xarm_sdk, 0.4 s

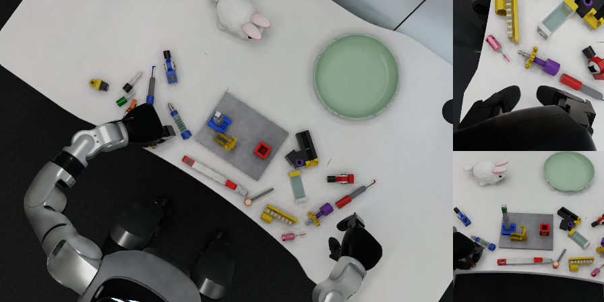R 288 -282 69, 1 34 -94, 100 -2 0, 20, tips -10 62 133, -10 90 131, -47 33 64. L 266 187 9, -15 -11 -98, 68 -73 -2, 15, tips 4 71 122, 6 92 129, 44 39 55. Camera 242 -26 1392, 6 4 -100, 50 -87 0
right.set_servo_cartesian([287.8, -281.9, 68.8, 179.7, -19.8, 89.0])
right.set_gripper_position(177)
right.move_thumb(-9.6, 61.7, 132.8)
right.move_index(-10.4, 89.9, 131.1)
right.move_middle(-46.7, 32.7, 64.2)
left.set_servo_cartesian([266.1, 187.2, 9.1, -178.7, 10.4, 43.1])
left.set_gripper_position(133)
left.move_thumb(3.9, 70.5, 122.5)
left.move_index(6.1, 92.0, 128.8)
left.move_middle(44.0, 38.6, 54.9)

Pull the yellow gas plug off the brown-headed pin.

right.set_servo_cartesian([288.0, -282.2, 68.8, 179.7, -19.8, 89.0])
right.set_gripper_position(165)
right.move_thumb(-9.7, 60.9, 133.0)
left.set_servo_cartesian([274.9, 183.8, 26.4, -180.3, 10.1, 57.9])
left.set_gripper_position(0)
left.move_thumb(4.0, 70.0, 122.6)
left.move_index(6.4, 92.9, 129.2)
